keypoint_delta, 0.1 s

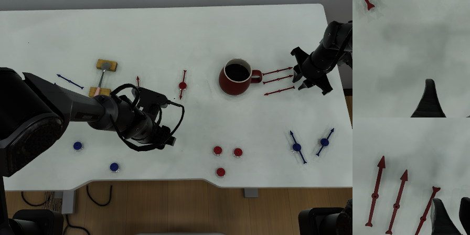R 347 814 410, -6 100 -1, 50 2 -87, 20. L -61 771 242, 19 97 16, 91 -11 -39, 51. Camera 855, -1 94 35, 100 1 0

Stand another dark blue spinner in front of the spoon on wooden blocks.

R510486468484496538538504500 L480492507498503496482504475
